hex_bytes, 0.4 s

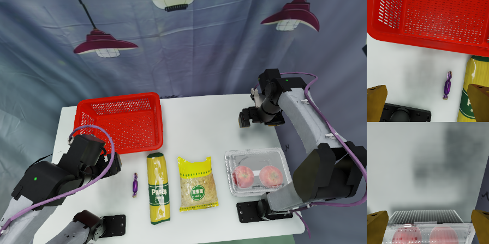R 275 678 300, 0 100 0, 100 0 5, 92. L -282 613 128, -12 93 36, 96 2 28, 92. Camera 803, -1 91 42, 100 1 0

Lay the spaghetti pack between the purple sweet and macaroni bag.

8008008008008008000288007FB8007F57FA80B000
